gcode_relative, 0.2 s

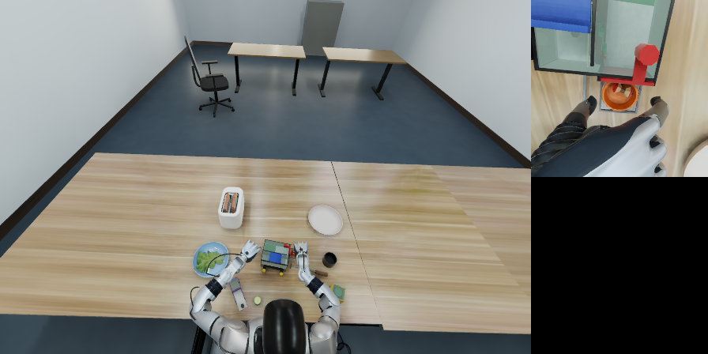R 391 -114 85, 5 0 -100, 100 -2 5, 61, tips 12 63 137, 14 140 134, -5 80 89, -20 82 88, -33 86 82. L 344 107 150, 21 -15 -97, 80 -54 26, 29, tips -4 78 132, -6 121 132, 7 81 87, 20 83 85, 34 87 79. Camera -50 65 1147, 68 1 -74, 6 -100 3

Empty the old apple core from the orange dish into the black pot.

T1 G91 G1 X0.7 Y0.3 Z-5.8 A0.0 B0.0 C0.0 S63.6
T2 G91 G1 X0.0 Y0.0 Z0.0 A0.0 B0.0 C0.0 S33.0
